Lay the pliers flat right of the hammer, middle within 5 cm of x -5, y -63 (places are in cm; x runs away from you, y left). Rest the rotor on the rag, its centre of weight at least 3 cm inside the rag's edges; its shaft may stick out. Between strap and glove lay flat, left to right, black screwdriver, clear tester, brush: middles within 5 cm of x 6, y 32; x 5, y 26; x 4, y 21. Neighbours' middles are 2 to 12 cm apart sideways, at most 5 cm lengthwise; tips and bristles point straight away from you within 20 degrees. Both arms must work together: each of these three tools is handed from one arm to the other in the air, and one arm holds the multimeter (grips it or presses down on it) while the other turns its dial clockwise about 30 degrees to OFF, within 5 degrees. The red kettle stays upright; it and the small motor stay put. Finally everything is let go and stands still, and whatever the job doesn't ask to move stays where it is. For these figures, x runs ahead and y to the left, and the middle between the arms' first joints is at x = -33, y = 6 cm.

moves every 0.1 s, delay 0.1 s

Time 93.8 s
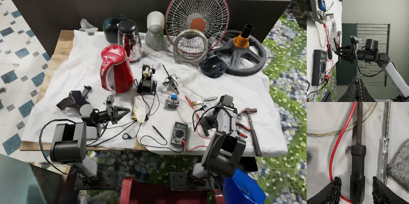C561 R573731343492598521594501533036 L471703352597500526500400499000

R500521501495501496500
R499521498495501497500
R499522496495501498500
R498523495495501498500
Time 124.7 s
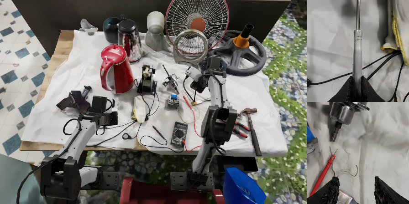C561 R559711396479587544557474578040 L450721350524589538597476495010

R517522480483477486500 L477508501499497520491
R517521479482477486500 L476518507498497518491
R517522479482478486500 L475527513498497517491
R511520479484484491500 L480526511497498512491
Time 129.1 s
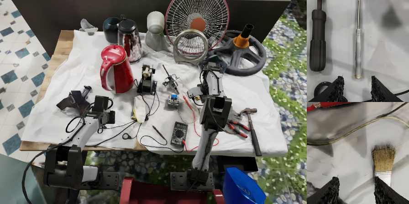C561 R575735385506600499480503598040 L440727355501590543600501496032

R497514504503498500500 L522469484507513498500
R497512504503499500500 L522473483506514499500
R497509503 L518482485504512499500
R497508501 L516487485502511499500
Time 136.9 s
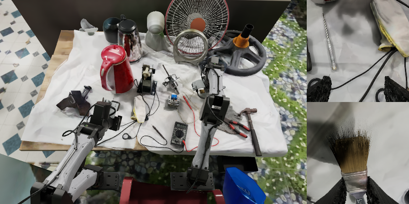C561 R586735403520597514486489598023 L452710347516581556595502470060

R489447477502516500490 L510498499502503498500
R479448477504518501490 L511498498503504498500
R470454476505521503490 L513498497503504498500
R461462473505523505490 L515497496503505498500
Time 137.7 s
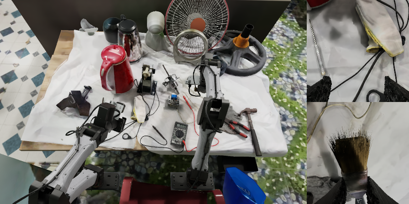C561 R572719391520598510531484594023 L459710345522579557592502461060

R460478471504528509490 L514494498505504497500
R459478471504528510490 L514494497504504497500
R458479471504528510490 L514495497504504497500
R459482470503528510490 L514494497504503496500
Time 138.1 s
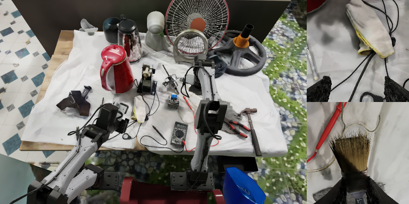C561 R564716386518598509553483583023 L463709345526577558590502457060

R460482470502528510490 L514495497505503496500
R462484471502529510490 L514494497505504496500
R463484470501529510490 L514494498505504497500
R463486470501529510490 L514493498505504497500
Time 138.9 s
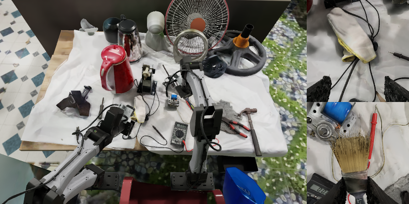C561 R544712375510599506590488542023 L471707343534574559586501449060

R467490474498529508490 L514495497504504497500
R468491474497529508490 L515495497504504497500
R468491475497529508490 L515495498505504497500
R468491475497529507490 L514495498505504497500
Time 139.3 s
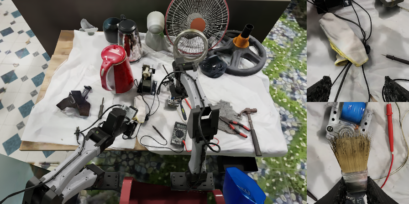C561 R536712372507600503599492515023 L475707342538571559583501445060

R468492475496529506490 L513496498504503497500
R468493476496529506490 L513495498504503497500
R468494477495529506490 L513496499504503497500
R469495478495529505490 L513497499504503497500
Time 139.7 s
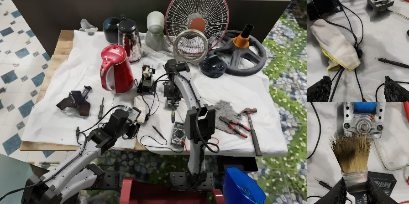C561 R527712368504600500599496488023 L479706341543569558580501441060

R469496479494529505490 L513497499504503497500
R468498481494529504490 L514498499504504498500
R468499483493529504490 L514498499504504498500
R468501484493529504490 L514498499504504498500
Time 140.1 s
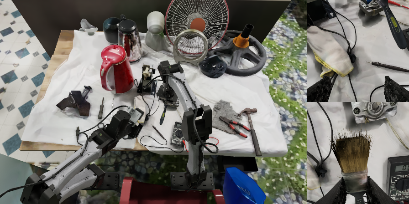C561 R518712365501600497592498461023 L483705340547566558578501437060

R468503484492528504490 L514498498504504498500
R477503485493521503490 L515507506503503499500
R484501489494513502490 L515514511
R491499491496506502490 L513518515
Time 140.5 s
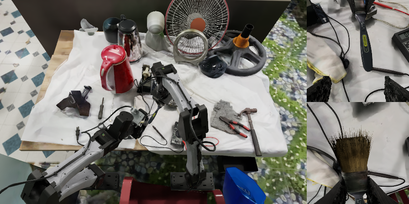C561 R510713363498600494580498440023 L487706340550565558575501434060

R494498491496503502490 L510510510503500499500
R495499490496501501490 L509504510504500498500
R495499490496500501490 L509502510505500498500
R495499492497499501490 L508505510503500498500
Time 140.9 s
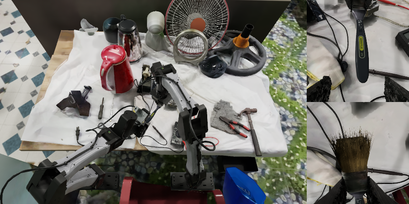C561 R510713362497600493576498436023 L490711343549566557575501434060

R496499494 L507506508
R498499496 L506505507503500499500
L506505506
L505506506
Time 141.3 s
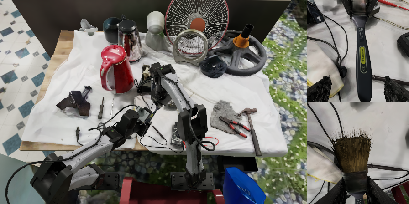C561 R508713361496599491577497436023 L492713345550565557575501434060

L505505506
L504503504
L503501503
L502500501
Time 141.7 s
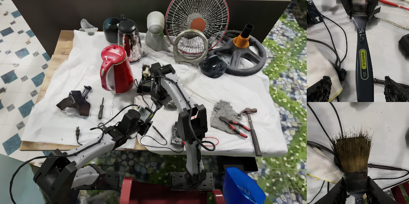C561 R508713361496599491577497436023 L493714347550564558575500434060

hold
hold
hold
hold
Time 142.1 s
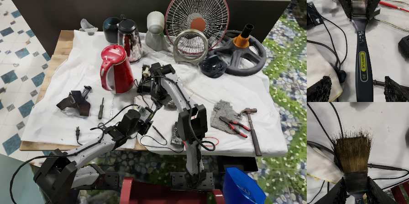C561 R508713361496599491577497436023 L494714347550564558575501434060

hold
hold
hold
hold
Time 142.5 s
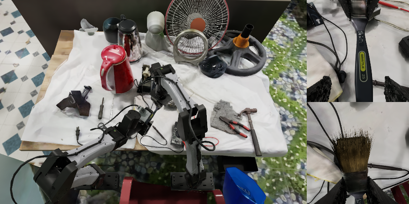C561 R508713361496599491577497436023 L494714347550563559575501434060

hold
L500500500500500500460
L500500500500500500460
L500500500500500500460
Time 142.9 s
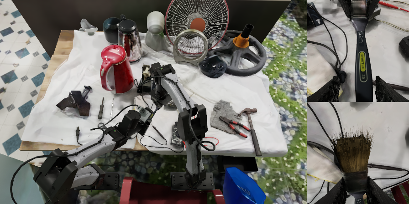C561 R508713361495599491577498436023 L494714347550563559575501434021

L498500501500500500479
L498500501500500500483
L498500501500500500484
L499500500500500500484
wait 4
R501500499499500500540
R501500499499500500540
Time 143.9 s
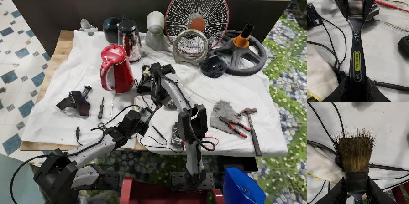C561 R508713361495599491577498436026 L494714347551563559575502434018

R500500499500500500540
R499500502501500500525
R499500502501500500519
R499500502501500500508
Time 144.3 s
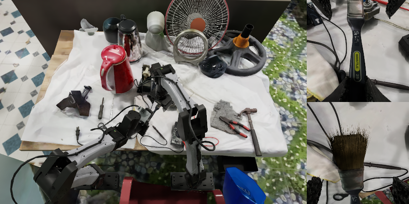C561 R508713360496599490577497436080 L494715346550563559575502434018

R499500502
R499500502
R499500502
R507488509507500496500
R514477516514499491500
R514477516513499491500
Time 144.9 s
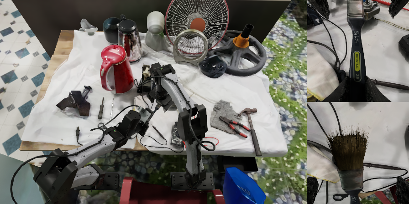C561 R509713360497600490577496437084 L494715346550563559575502434017

R525477512515495493500 L492499494500499500490
R536481507514491495500 L484499487499497500490
R545487503513488495500 L477500481499496500490
R550493505513486496500 L475504485497493501490
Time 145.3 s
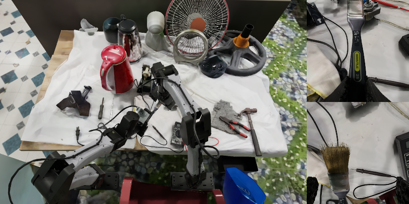C561 R515708360503600500581497442084 L492714345550562560575502434017

R551499508513485497500 L475508493496490502490
R550502507513483497500 L475512499495487503490
R534500511511487498500 L480511499495490503490
R534499512512486498500 L479509500496489502490
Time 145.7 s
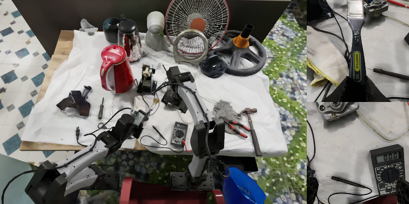C561 R530708356504600506588499452084 L486714343546563563580501440017

R537500511512484498500 L478508502496488502490
R545502506512483498500 L476508503496486502490
R548499505512482499500 L475508503496486502490
R544498506513480500500 L474508503496485502490
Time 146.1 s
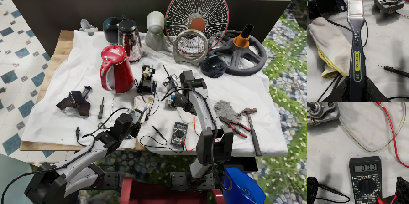C561 R542709353504599512593500464084 L481715345539565565586500448017

R540499507512479500500 L475507503496485502490
R539501506512478501500 L475507502496485502490
R539501506513477501500 L474507503496485502490
R538500505513478501500 L475506503496485502490
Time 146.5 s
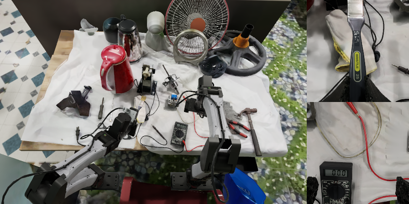C561 R557711350502598518598501480084 L474716347530567568591500460017

R538499506513477501500 L475505504497485502490
R538498507514476501500 L475504504497485502490
R537499506513477501500 L476503504497485502490
R538499504513477500500 L475505505497485502490
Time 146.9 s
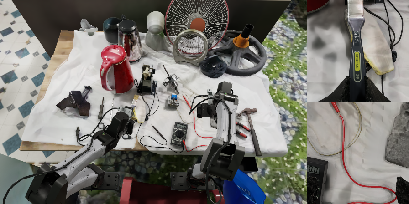C561 R571712348497597524600504496084 L468718348520569569596500472017

R538500504514476500500 L475505506496485502490
R538502504513477500500 L476505507497485503490
R539504504512477501500 L478512510496486503490
R540506505512476501500 L479515513497487502490
